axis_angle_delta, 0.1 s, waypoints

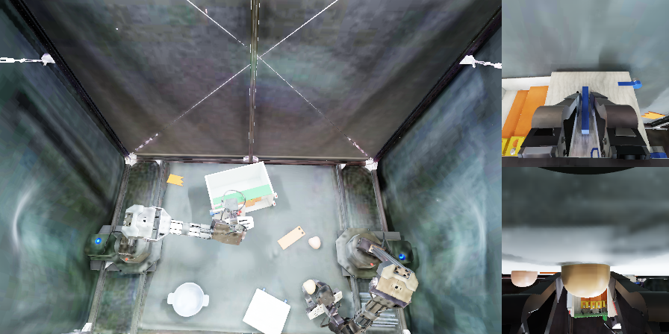R -137 -251 20, 74 44 -50, -51 86 0, 45. L 118 71 70, 57 12 -82, -21 98 0, 8. Camera -238 6 1242, 46 0 -89, 2 -100 2

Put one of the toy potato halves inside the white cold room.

right position: 0.0 0.0 0.0; rotation: -0.49 0.79 -0.38 0.5; gripper: 3.8
left position: -2.2 0.5 0.0; rotation: 0.02 0.01 -1.00 15.5; gripper: 0.0
